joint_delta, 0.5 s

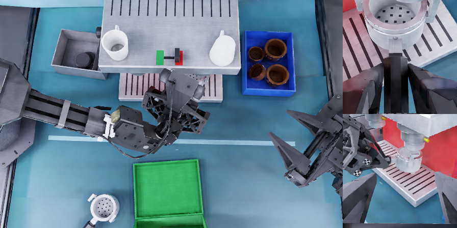R joints 60 -11 63 -78 91 141, -26 -217 202, 64 76 -8, 76 -65 1, 55. L joints -9 26 9 60 57 -108, 78 -22 79, 68 -30 -66, -43 -90 -2, 20. Camera -173 -2 801, 27 1 -96, 2 -100 -1

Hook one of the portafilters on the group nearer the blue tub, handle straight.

R500500500500500500501 L498494483504501505480
